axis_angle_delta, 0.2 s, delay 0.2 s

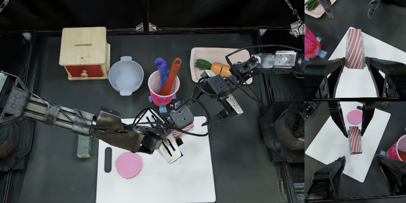R 24 -143 145, -35 66 -67, 87 49 2, 62. L -23 -74 112, 31 -53 -79, -87 -49 -2, 36. Camera -279 8 909, 41 -2 -91, -3 -100 1

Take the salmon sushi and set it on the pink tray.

right position: -0.5 -0.2 -0.5; rotation: -0.79 0.50 0.36 1.5; gripper: 6.3
left position: 0.0 -0.1 0.0; rotation: -0.74 0.47 -0.48 0.1; gripper: 0.0
